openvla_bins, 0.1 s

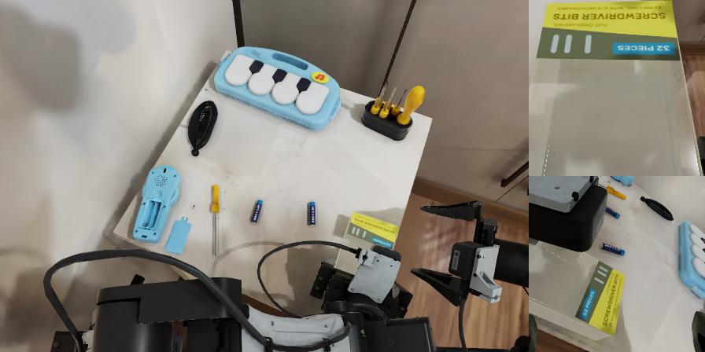R 248 102 608, -82 -15 55, 9 -99 -15, 98. L 166 168 678, 26 -34 90, 94 32 -15, 98. Camera 709, -2 -43 -90

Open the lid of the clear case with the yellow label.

128 128 128 128 128 128 255 128 128 128 128 128 128 255
